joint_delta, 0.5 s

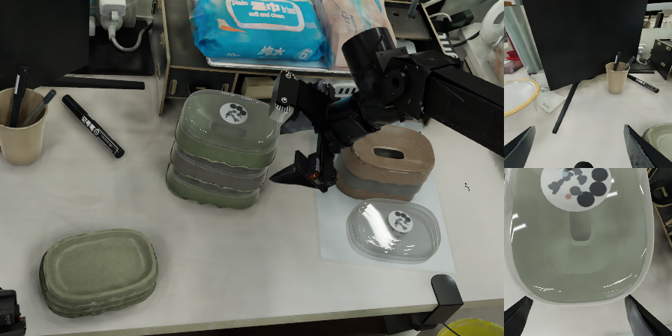R joints 15 116 94 -44 -28 -50, 437 -96 100, 19 54 -82, 95 -31 1, 87. L joints 1 2 1 -5 -6 2, 244 328 142, 98 13 -13, 12 -99 -4, 88. Camera -105 192 772, 59 -27 -76, -17 -96 21

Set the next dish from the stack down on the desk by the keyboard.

R505508513501505508501
